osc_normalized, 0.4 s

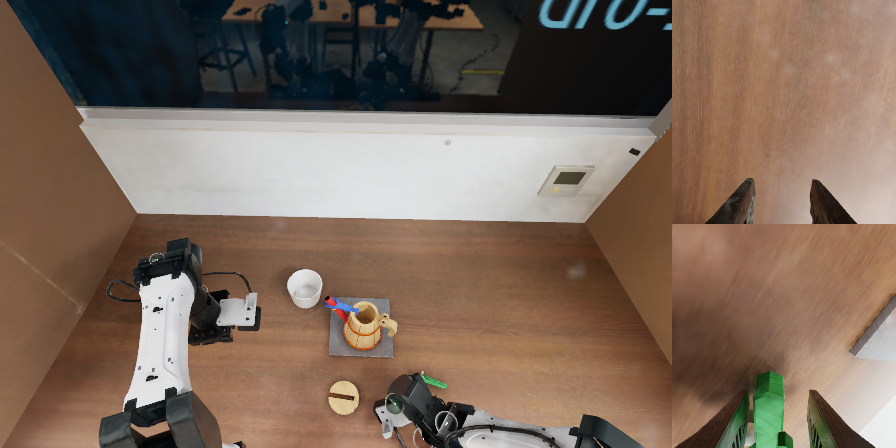R 209 -105 22, 63 6 -77, 65 49 57, 28. L 246 299 204, 3 -21 -98, -99 -11 -1, 26. Camera -45 70 889, 66 1 -75, 3 -100 1

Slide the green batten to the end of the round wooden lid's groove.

[-0.007, -0.001, -0.009, 0.005, 0.015, 0.000, 1.00, 0.000, 0.000, 0.000, 0.000, 0.000, 0.000, 0.43]
